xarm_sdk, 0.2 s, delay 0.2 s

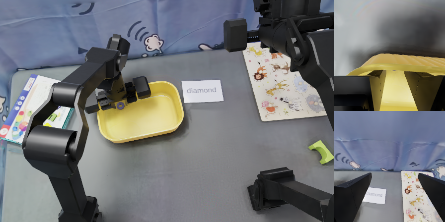R 354 -231 283, 75 -2 -66, -1 -100 2, 85. L 329 118 17, 0 0 -100, 14 -99 0, 31. Camera -22 42 784, 37 -7 -93, -16 -99 1
right.set_servo_cartesian([353.9, -231.5, 283.3, 178.0, -48.5, 1.0])
right.set_gripper_position(843)
left.set_servo_cartesian([329.2, 118.0, 17.2, -179.8, -0.2, 8.2])
left.set_gripper_position(302)

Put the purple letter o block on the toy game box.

right.set_servo_cartesian([353.8, -231.4, 283.4, 178.0, -48.6, 1.1])
left.set_servo_cartesian([329.3, 117.6, 14.7, -180.0, -0.4, 8.2])
left.set_gripper_position(203)
